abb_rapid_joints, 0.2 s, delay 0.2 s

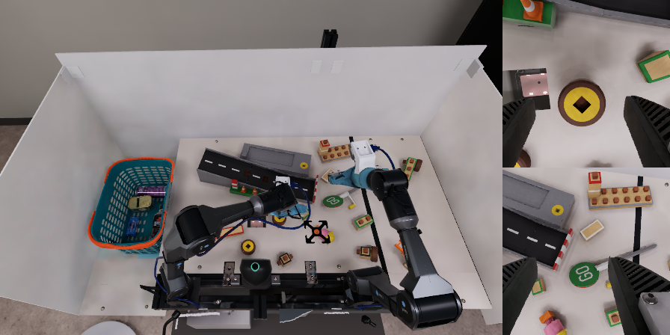R joints 7 60 -64 0 61 -1, 285 -246 251, 62 9 -78, 15 -99 1, 66. L joints -63 108 -84 13 64 -62, 228 -45 81, 26 -3 -97, -9 -100 1, 81. Camera -196 35 1006, 56 2 -83, 0 -100 -2
T_ROB_R: MoveAbsJ [6.8,59.6,-64.4,0.2,60.6,-0.8], vmax, fine, tool0;
T_ROB_R: g_MoveTo 66.4;
T_ROB_L: MoveAbsJ [-63.2,107.7,-84.4,13.5,64.0,-61.8], vmax, fine, tool0;
T_ROB_L: g_MoveTo 81.4;

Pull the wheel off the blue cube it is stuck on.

T_ROB_R: MoveAbsJ [6.8,59.5,-64.4,0.2,60.2,-0.8], vmax, fine, tool0;
T_ROB_R: g_MoveTo 67.0;
T_ROB_L: MoveAbsJ [-63.6,108.2,-84.0,13.8,63.8,-62.3], vmax, fine, tool0;
T_ROB_L: g_MoveTo 80.8;
